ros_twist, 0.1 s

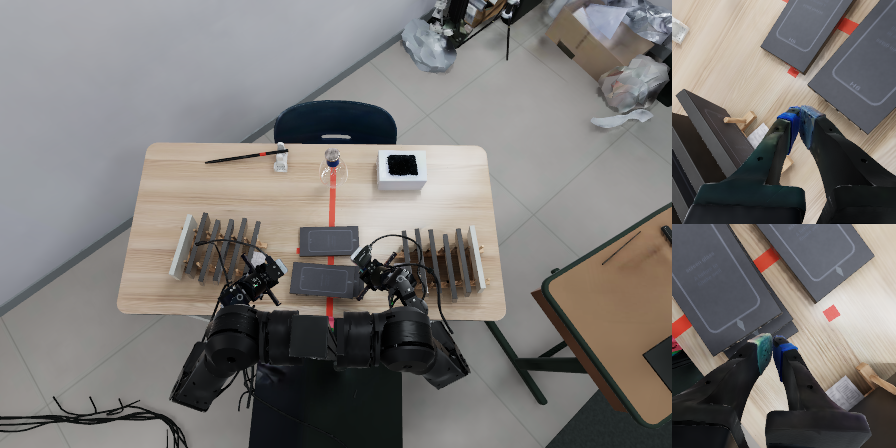R 208 -99 97, 33 42 -84, 78 -63 0, 0. L 210 143 127, 59 -40 -70, -76 -58 -30, 0. Camera -37 -37 1210, 33 1 -94, 1 -100 -1

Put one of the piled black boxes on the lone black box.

right_twist: {linear: {x: 0.000, y: 0.000, z: 0.000}, angular: {x: 0.00, y: 0.00, z: 0.00}}
right_gripper: {position: 0.000}
left_twist: {linear: {x: 0.027, y: -0.026, z: -0.059}, angular: {x: 0.23, y: 0.26, z: -0.06}}
left_gripper: {position: 0.000}
